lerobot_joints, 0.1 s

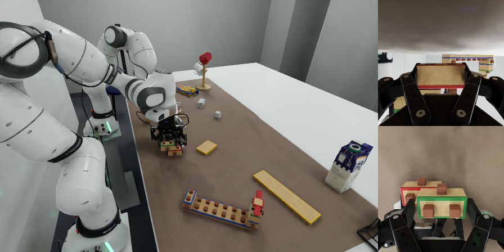R joints -3 -27 43 -154 26 131 122, 297 -157 75, -1 0 -100, -98 19 1, 75. L joints -16 29 -37 -124 -104 139 -27, 326 -165 30, -18 -92 -34, 98 -18 -1, 64. Camera 146 -903 647, 28 80 -53, 95 -33 0
{"right_j1.pos": -2.9, "right_j2.pos": -26.7, "right_j3.pos": 43.2, "right_j4.pos": -153.6, "right_j5.pos": 25.6, "right_j6.pos": 130.5, "right_j7.pos": 121.7, "right_grip.pos": 85, "left_j1.pos": -16.0, "left_j2.pos": 29.3, "left_j3.pos": -36.7, "left_j4.pos": -124.0, "left_j5.pos": -103.9, "left_j6.pos": 138.8, "left_j7.pos": -27.3, "left_grip.pos": 73}

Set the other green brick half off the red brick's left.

{"right_j1.pos": -2.9, "right_j2.pos": -26.0, "right_j3.pos": 43.9, "right_j4.pos": -154.1, "right_j5.pos": 25.6, "right_j6.pos": 132.0, "right_j7.pos": 122.2, "right_grip.pos": 86, "left_j1.pos": -15.4, "left_j2.pos": 29.9, "left_j3.pos": -36.5, "left_j4.pos": -124.2, "left_j5.pos": -104.3, "left_j6.pos": 137.0, "left_j7.pos": -25.2, "left_grip.pos": 27}
